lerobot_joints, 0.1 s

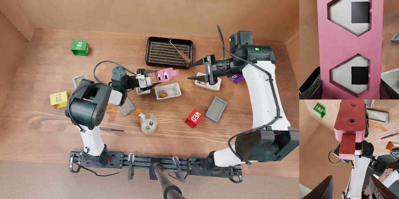R joints 3 95 96 -79 -55 68, 321 -107 300, 10 82 -56, -84 -23 -49, 39. L joints -14 113 41 67 58 32, 372 13 154, 31 -95 -4, -85 -26 -45, 52. Camera -19 39 858, 37 1 -93, 6 -100 1
{"right_j1.pos": 2.6, "right_j2.pos": 95.0, "right_j3.pos": 96.0, "right_j4.pos": -78.7, "right_j5.pos": -55.0, "right_j6.pos": 68.1, "right_grip.pos": 41, "left_j1.pos": -14.0, "left_j2.pos": 112.7, "left_j3.pos": 41.3, "left_j4.pos": 66.7, "left_j5.pos": 58.1, "left_j6.pos": 31.5, "left_grip.pos": 55}

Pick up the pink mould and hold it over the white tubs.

{"right_j1.pos": 2.6, "right_j2.pos": 95.0, "right_j3.pos": 96.0, "right_j4.pos": -78.7, "right_j5.pos": -55.0, "right_j6.pos": 68.1, "right_grip.pos": 42, "left_j1.pos": -14.8, "left_j2.pos": 112.1, "left_j3.pos": 43.4, "left_j4.pos": 67.4, "left_j5.pos": 60.2, "left_j6.pos": 31.1, "left_grip.pos": 12}
